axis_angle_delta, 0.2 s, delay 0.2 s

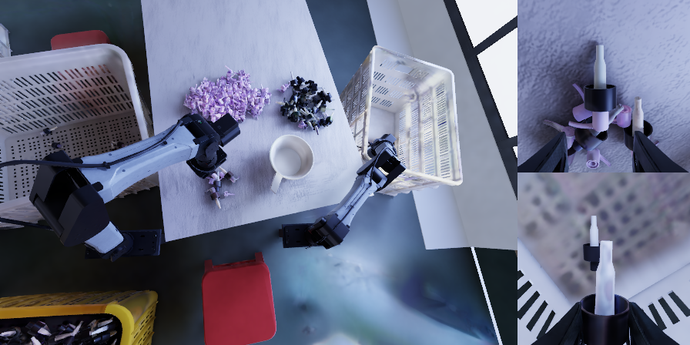R 367 -727 169, 8 -18 -98, -72 -69 7, 29. L 228 46 496, -1 0 -100, 67 -74 -1, 44. Camera 29 -15 1157, 26 -15 -95, -4 -99 14

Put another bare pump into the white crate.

right position: 0.2 -0.1 0.5; rotation: -0.47 -0.30 0.83 0.6; gripper: 1.9
left position: 0.1 0.0 0.0; rotation: 0.61 -0.80 -0.01 0.3; gripper: 4.5
